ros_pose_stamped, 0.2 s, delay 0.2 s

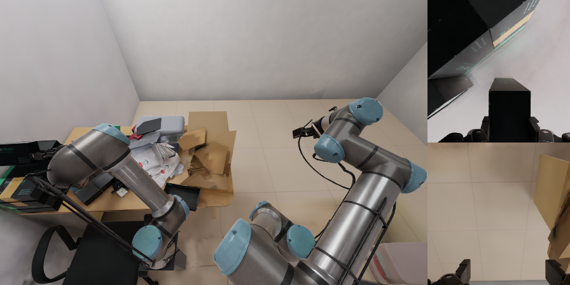R 380 -362 429, 48 2 -88, -2 100 1, 87. L 364 903 312, -7 100 0, -78 -5 62, 48. Camera -120 53 987, 64 -1 -77, -1 -100 1
right_pose: {position: {x: 0.3803, y: -0.3620, z: 0.4286}, orientation: {x: -0.007, y: 0.968, z: 0.007, w: 0.250}}
right_gripper: {position: 0.0875}
left_pose: {position: {x: 0.3642, y: 0.9025, z: 0.3119}, orientation: {x: -0.330, y: 0.627, z: 0.645, w: 0.286}}
left_gripper: {position: 0.0476}

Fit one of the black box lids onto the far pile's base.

left_pose: {position: {x: 0.3932, y: 0.9106, z: 0.3181}, orientation: {x: -0.156, y: 0.698, z: 0.691, w: 0.104}}
left_gripper: {position: 0.0075}
